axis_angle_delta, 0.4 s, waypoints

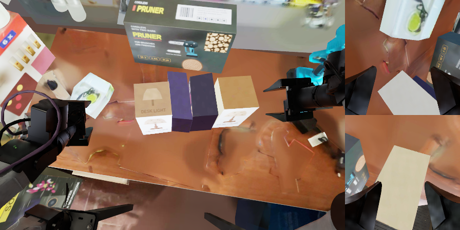R 423 -295 132, 30 28 -91, -91 -19 -36, 69. L 318 276 112, 65 21 -73, 74 0 67, 87. Camera 115 -19 708, 37 4 -93, 11 -99 0

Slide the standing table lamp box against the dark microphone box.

right position: -0.1 0.1 -0.2; rotation: 0.98 -0.14 -0.10 0.2; gripper: 6.9
left position: 0.4 -0.2 0.7; rotation: -0.16 -0.99 -0.06 1.8; gripper: 8.7
